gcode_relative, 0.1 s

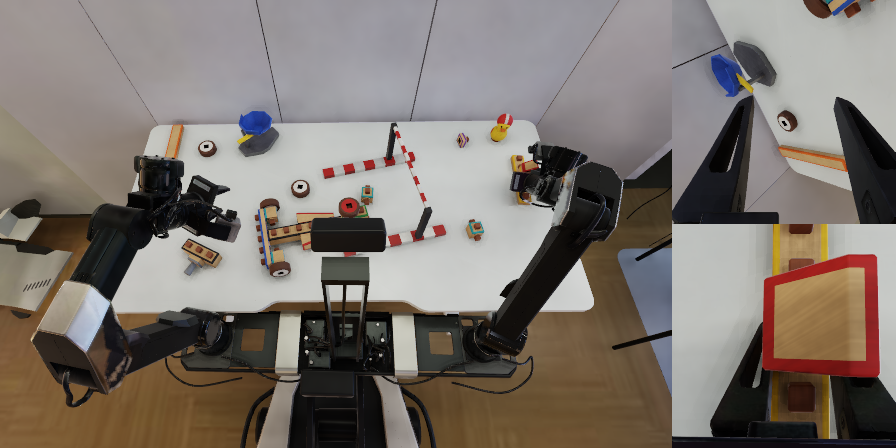R 430 -482 17, 70 -5 -71, -8 -100 0, 31. L 222 265 216, 62 -29 -73, -62 40 -68, 48. Camera -173 1 859, 47 3 -88, 3 -100 -2

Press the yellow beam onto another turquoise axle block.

T1 G91 G1 X-0.7 Y-0.1 Z0.1 A0.0 B0.0 C0.0 S0.0
T2 G91 G1 X0.0 Y0.0 Z0.0 A0.0 B0.0 C0.0 S48.8
